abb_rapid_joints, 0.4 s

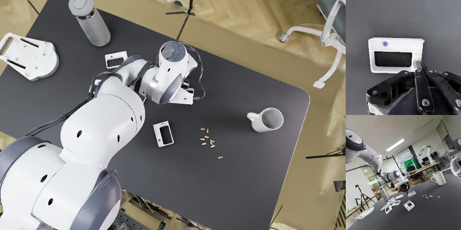R joints -3 42 2 -99 0 141 -25, 663 -23 36, 0 0 -100, -39 92 0, 4. Camera 400 -163 964, 18 9 -98, 47 -88 0
MoveAbsJ [-3.4,42.1,1.7,-99.4,-0.3,141.1,-25.5], vmax, fine, tool0;
g_MoveTo 4.4;

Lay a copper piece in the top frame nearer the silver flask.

MoveAbsJ [-2.7,41.3,1.0,-100.0,0.1,141.3,-25.4], vmax, fine, tool0;
g_MoveTo 0.2;
